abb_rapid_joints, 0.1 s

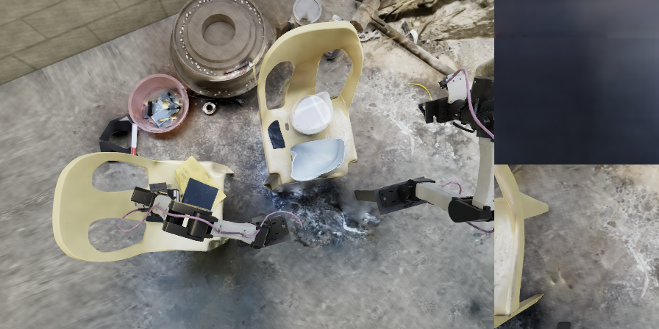R joints -13 76 91 -78 -6 -12, 281 -339 398, 46 -1 -89, 1 -100 1, 90. L joints 58 137 77 -16 -5 -24, 229 675 1, 6 25 -97, 99 -15 3, 90. Camera 171 303 1388, 8 -2 -100, -26 -97 0
T_ROB_R: MoveAbsJ [-13.0,75.7,90.9,-78.2,-5.6,-12.4], vmax, fine, tool0;
T_ROB_R: g_MoveTo 89.6;
T_ROB_L: MoveAbsJ [57.6,136.9,77.1,-16.0,-4.7,-23.6], vmax, fine, tool0;
T_ROB_L: g_MoveTo 89.6;

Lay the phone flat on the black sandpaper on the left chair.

T_ROB_L: MoveAbsJ [57.6,137.0,77.2,-16.1,-4.7,-23.6], vmax, fine, tool0;
